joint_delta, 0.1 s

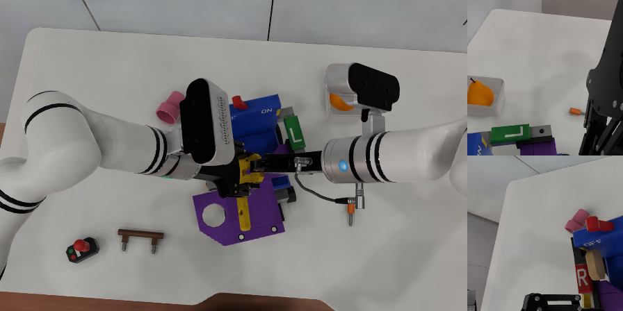R joints 49 76 -111 -101 -90 -68 230, 344 -22 276, 15 62 -77, 13 -78 -61, 17. L joints -49 -97 96 96 106 88 -152, 344 1 253, 11 -60 -79, -99 -14 -3, 44. Camera 160 18 920, 30 1 -95, 2 -100 0

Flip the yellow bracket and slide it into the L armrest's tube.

R491465528488535481493501 L489498533498516488609456
